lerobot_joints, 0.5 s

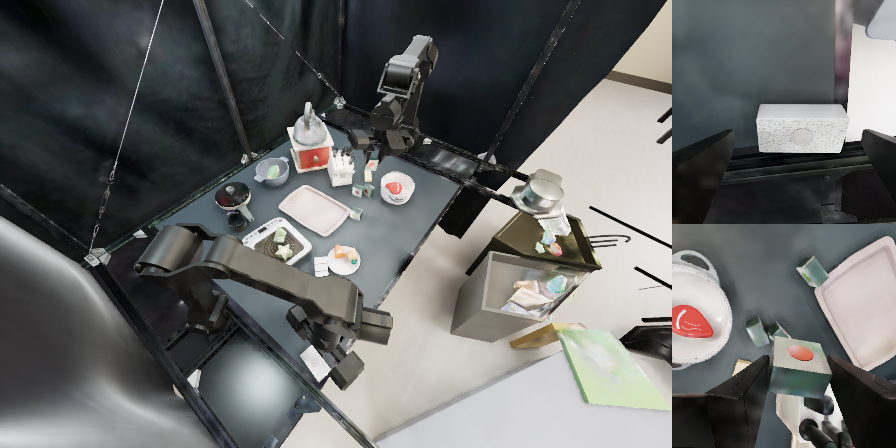R joints 10 101 99 -81 9 -45, -53 -126 181, 12 16 -98, 52 83 20, 35. L joints -56 102 68 -65 11 -51, -254 364 46, 4 24 -97, -99 15 0, 85. Camera -358 434 676, 38 -48 -79, -78 -63 1
{"right_j1.pos": 9.9, "right_j2.pos": 101.2, "right_j3.pos": 99.0, "right_j4.pos": -80.6, "right_j5.pos": 9.0, "right_j6.pos": -45.1, "right_grip.pos": 41, "left_j1.pos": -56.2, "left_j2.pos": 101.9, "left_j3.pos": 68.0, "left_j4.pos": -65.1, "left_j5.pos": 10.9, "left_j6.pos": -50.6, "left_grip.pos": 99}

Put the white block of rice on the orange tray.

{"right_j1.pos": 9.9, "right_j2.pos": 101.2, "right_j3.pos": 99.0, "right_j4.pos": -80.6, "right_j5.pos": 9.0, "right_j6.pos": -45.1, "right_grip.pos": 28, "left_j1.pos": -58.5, "left_j2.pos": 101.8, "left_j3.pos": 67.2, "left_j4.pos": -64.6, "left_j5.pos": 11.3, "left_j6.pos": -52.2, "left_grip.pos": 99}
